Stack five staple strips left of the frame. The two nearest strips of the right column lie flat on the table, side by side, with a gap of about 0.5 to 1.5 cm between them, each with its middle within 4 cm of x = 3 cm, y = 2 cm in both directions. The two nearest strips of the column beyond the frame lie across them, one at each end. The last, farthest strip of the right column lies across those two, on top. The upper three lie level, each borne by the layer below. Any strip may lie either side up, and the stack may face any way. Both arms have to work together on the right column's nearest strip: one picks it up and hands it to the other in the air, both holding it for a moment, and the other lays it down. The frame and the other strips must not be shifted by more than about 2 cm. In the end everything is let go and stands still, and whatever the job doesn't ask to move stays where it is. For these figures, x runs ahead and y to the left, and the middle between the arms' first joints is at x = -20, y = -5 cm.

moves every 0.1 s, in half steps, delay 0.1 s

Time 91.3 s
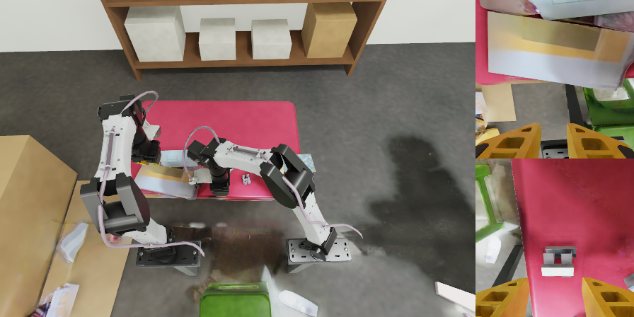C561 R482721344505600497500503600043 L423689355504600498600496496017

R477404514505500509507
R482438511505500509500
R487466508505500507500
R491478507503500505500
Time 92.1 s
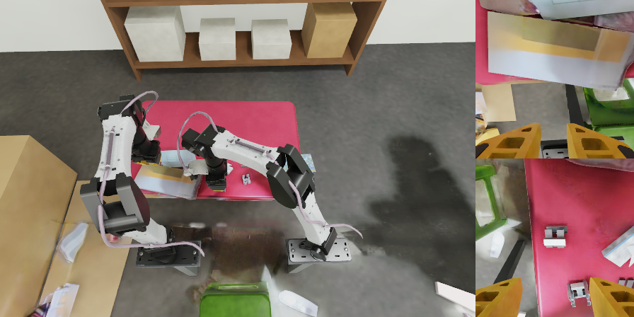C561 R480711346503600498500502600049 L423689355504600498600496496017

R493488503
R498492502
R500496498
R500496498
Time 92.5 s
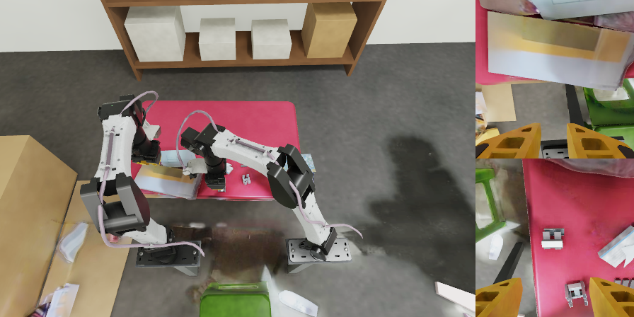C561 R479709346502600499499501600049 L423689355504600498600496496017

hold
hold
hold
hold
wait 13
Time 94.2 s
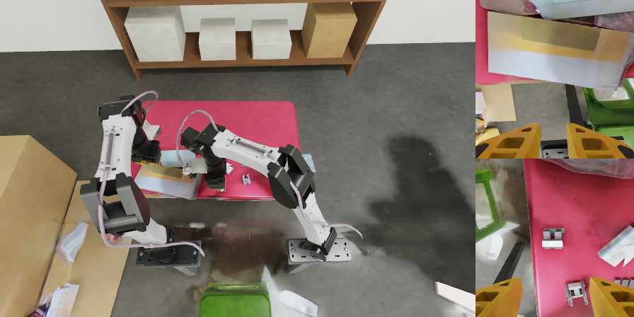C561 R479709346502600499499501600049 L423689355504600498600496496017

hold
hold
hold
hold
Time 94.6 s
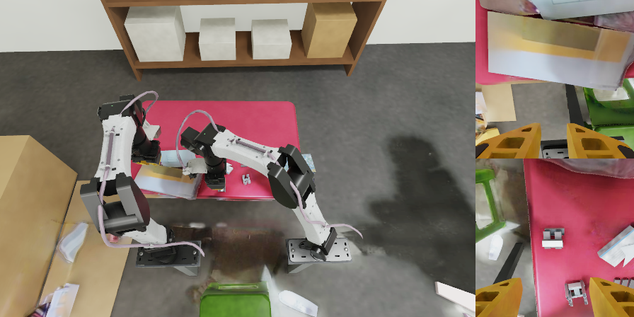C561 R479709346502600499499501600049 L423689355504600498600496496017

done
